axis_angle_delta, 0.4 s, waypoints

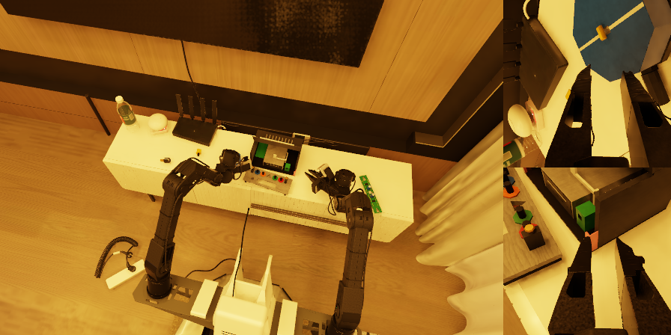R 526 -136 100, 56 76 -32, 80 -60 -1, 15. L 502 222 87, 72 19 -66, -60 -31 -74, 19. Camera -202 -51 1320, 49 12 -86, 24 -97 1

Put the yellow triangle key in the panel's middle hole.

right position: 0.0 0.0 0.0; rotation: 0.18 0.98 0.01 0.1; gripper: 1.5
left position: 0.3 5.2 -0.9; rotation: -0.76 -0.17 0.63 24.8; gripper: 2.0
